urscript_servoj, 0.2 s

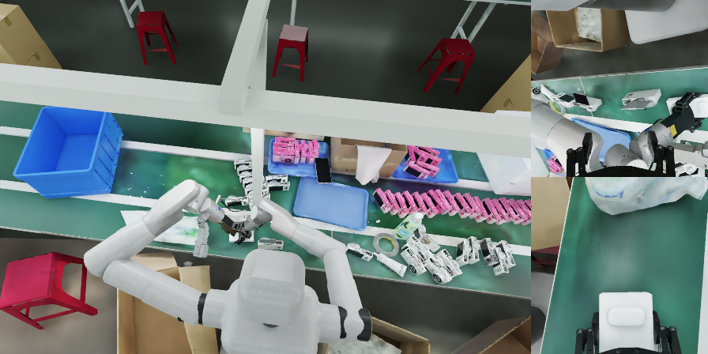R joints 61 -3 -82 -61 18 42 48, 389 181 27, -6 47 -88, 99 13 0, 60. L joints -134 69 116 -117 -24 -57 -66, 279 136 322, -8 -52 -85, 24 82 -53, 69. Camera -126 20 1350, 55 4 -84, 9 -100 2
servoj([1.0639, -0.0516, -1.4307, -1.0717, 0.3186, 0.7258, 0.8427]) # right
rq_move(38) # right
servoj([-2.3406, 1.2127, 2.0321, -2.0478, -0.4234, -0.9968, -1.1573]) # left
rq_move(5) # left

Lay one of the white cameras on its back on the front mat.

servoj([1.0501, -0.0594, -1.4376, -1.0470, 0.3148, 0.7042, 0.8370]) # right
rq_move(187) # right
rq_move(0) # left
